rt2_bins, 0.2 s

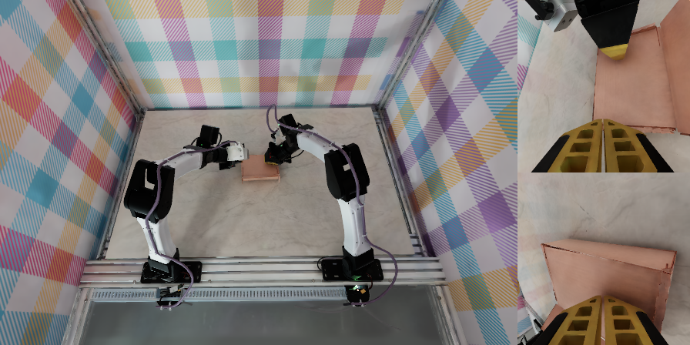R 417 -32 53, 5 58 -82, 4 -82 -58, 0. L 418 75 91, 35 -66 -66, -91 -8 -40, 0. Camera -162 0 963, 50 0 -86, -1 -100 -1

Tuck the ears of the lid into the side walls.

0 128 128 128 128 128 128 255 134 123 126 129 132 129 255
